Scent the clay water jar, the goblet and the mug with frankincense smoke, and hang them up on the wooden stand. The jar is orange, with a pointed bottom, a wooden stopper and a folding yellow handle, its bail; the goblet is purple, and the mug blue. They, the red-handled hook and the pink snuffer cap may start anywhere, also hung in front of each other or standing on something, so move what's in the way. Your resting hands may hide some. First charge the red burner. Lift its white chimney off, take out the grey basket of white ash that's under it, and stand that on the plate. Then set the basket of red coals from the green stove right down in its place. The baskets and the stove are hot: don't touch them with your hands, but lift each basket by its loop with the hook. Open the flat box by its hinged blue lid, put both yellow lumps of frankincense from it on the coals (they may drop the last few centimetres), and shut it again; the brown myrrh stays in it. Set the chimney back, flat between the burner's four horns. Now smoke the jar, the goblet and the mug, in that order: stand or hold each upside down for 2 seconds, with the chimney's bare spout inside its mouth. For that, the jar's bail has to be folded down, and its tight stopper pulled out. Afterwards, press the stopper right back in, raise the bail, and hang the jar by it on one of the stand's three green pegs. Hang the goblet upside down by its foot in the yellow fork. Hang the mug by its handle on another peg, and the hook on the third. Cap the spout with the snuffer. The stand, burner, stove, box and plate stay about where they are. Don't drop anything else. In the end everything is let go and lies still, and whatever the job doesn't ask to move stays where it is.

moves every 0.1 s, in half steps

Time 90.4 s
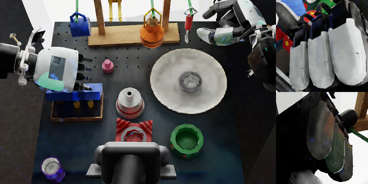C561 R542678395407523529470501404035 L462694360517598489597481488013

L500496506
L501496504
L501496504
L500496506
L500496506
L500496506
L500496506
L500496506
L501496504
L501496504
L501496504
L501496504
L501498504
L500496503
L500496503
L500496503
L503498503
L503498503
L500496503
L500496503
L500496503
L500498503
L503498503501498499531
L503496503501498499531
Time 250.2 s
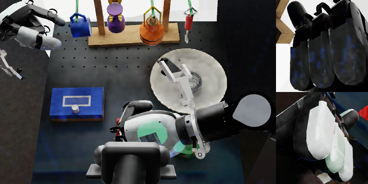C561 R504668324483587546594500534033 L451681390600497502499527596066

R518472501 L473490491
R510486501 L479490490
R504494501 L483492489
L483492489
L484492490
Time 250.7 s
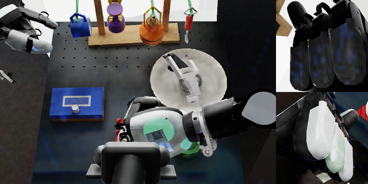C561 R506665324483587547594500534034 L446680387600497503498527596066

L486490492
L487492490
L489492492
L493494496
L496492499
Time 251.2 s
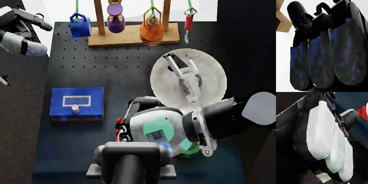C561 R506665324483587547594500534034 L444680385600497503498527596066

L499494501
L499494501
L499496501
L499496501
L499496501
L500494503
L500494503
L500496503
L500494503
L500494503
L499494501
L500494503
L500494503
L499494501
L499494501
L500494503
L500494503
L500494503
L500494503
L500494503
L500494503
L500494503
L499496501
hold
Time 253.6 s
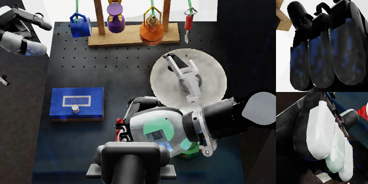C561 R506665324483587547594500534034 L444679385600497503498527596066

hold
hold
hold
hold
hold
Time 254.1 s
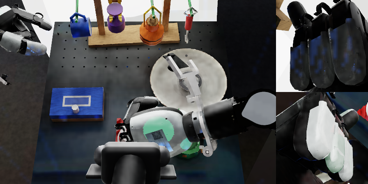C561 R506665324483587547594500534034 L444679385600497503498526596066

hold
hold
hold
hold
hold
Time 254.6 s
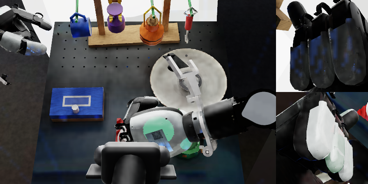C561 R506665324483587547594500534034 L444679385600497503498526596066

done
